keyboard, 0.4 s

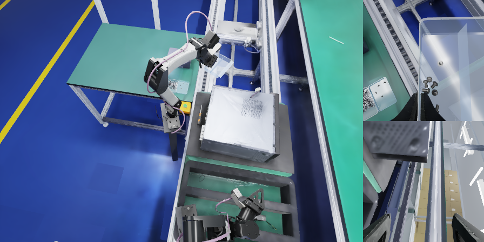R 333 869 108, 61 9 79, 1 -99 10, 59. L 162 790 805, 36 82 46, 78 1 -63, 2. Camera 1035, 0 88 47, 100 0 0

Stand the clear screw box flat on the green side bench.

R> x1 L> a75 f24 w53 q12 x2
